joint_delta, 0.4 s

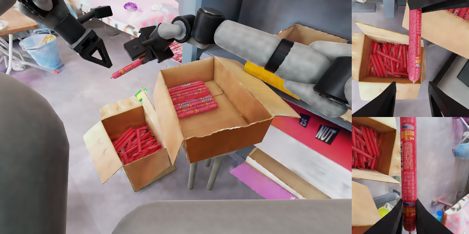R joints -59 15 -49 -91 -22 5 -57, 585 159 589, 32 60 -74, 53 53 66, 14. L joints -50 66 -22 -109 25 66 -77, 526 259 613, 15 -47 -87, -78 -60 19, 39. Torso joints 127. Base. Camera 64 58 864, 69 0 -72, -1 -100 0

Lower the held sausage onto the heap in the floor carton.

R500498502503500497500494 L497497499503499495500501 B500500500
